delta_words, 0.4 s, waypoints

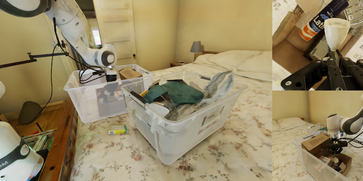R -210 381 717, -12 99 -8, 49 13 86, 8. Camera 431, -4 45 89, 100 8 0

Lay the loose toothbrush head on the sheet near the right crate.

R right 8 up 139 near 33 tipnear 1 cw 6 tipright 2 close 8
